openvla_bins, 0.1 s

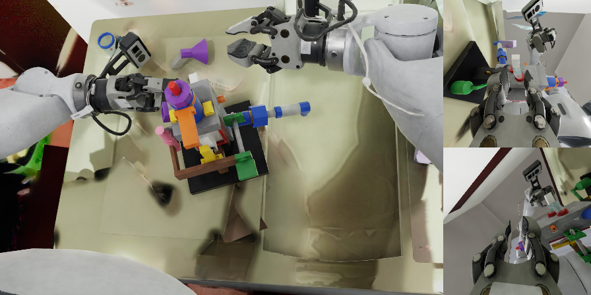R 17 -166 735, -92 -14 36, 10 82 56, 22. L -79 -98 827, 98 -3 -22, -21 -38 -90, 26. Camera 847, -23 -33 -92

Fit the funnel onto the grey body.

128 128 128 128 128 128 46 128 128 128 128 128 128 57
